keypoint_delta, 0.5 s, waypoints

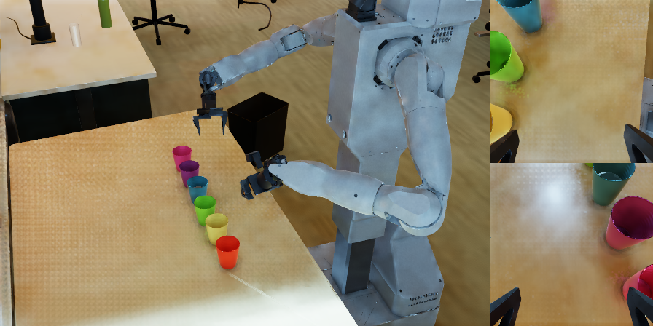R -130 1149 1893, 9 71 -70, -99 0 -13, 90. L 33 1141 1513, -35 78 52, 84 1 54, 89. Base. Head 0 55. Camera 1306, 0 56 83, 100 0 0

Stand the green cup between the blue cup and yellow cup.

R500500500505500500496500499 L528506493506500503501506494 B500500502
